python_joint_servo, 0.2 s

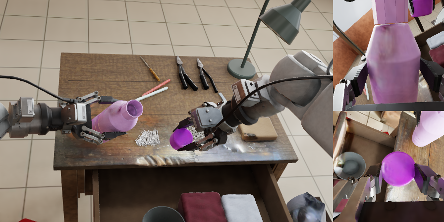R joints 55 59 -90 70 52 12 -63, 586 -14 179, 8 59 -80, 78 46 42, 44. L joints 19 -38 7 -87 -32 -5 45, 624 126 166, 52 -83 -21, -78 -35 -52, 69. Camera -3 1 817, 72 3 -69, 18 -97 15
right.servo_j([0.962, 1.034, -1.567, 1.230, 0.906, 0.218, -1.091])
right.gripper.move(0.044)
left.servo_j([0.338, -0.655, 0.115, -1.525, -0.554, -0.095, 0.789])
left.gripper.move(0.069)

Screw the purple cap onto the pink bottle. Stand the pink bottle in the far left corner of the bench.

right.servo_j([0.979, 1.056, -1.534, 1.166, 0.896, 0.315, -1.136])
right.gripper.move(0.000)
left.servo_j([0.297, -0.647, 0.132, -1.523, -0.527, -0.120, 0.866])
left.gripper.move(0.029)
